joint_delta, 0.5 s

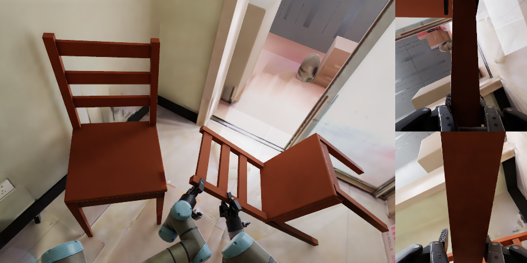R joints 44 -68 134 -272 -33 -44, 540 -346 351, 95 23 22, 10 45 -89, 46. L joints 28 -74 76 8 58 109, 574 -199 418, 85 -49 -16, 8 43 -90, 37. Camera -10 8 1447, 66 -15 -74, -5 -99 16

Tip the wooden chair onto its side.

R500507506486498500532 L500500500498500500493
